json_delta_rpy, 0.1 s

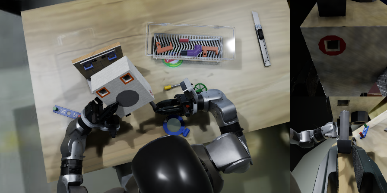R 174 -63 110, 31 94 11, 80 -20 -57, 15. L 254 32 166, 16 -86 49, 80 -18 -57, 60. Camera 100 19 931, 15 -8 -99, -46 -89 0

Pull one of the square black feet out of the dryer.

{"right": {"position": {"x": -1.2, "y": -1.7, "z": -0.4}, "rotation": {"roll": -0.3, "pitch": 0.1, "yaw": -0.2}, "grip": 0.00}, "left": {"grip": 0.23}}
